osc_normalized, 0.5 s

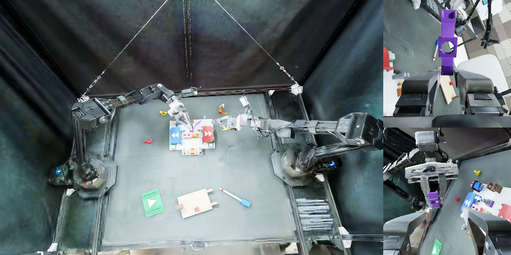R 157 -99 199, 29 93 -23, 42 -34 -84, 47. L 142 6 184, -73 -62 -27, -50 23 84, 17. Camera -269 8 1036, 44 -1 -90, -5 -100 -2

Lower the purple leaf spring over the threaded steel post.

[-0.047, 0.111, 0.027, 0.102, -0.045, 0.090, -0.46, -0.003, 0.007, -0.029, 0.000, 0.000, 0.000, 1.00]
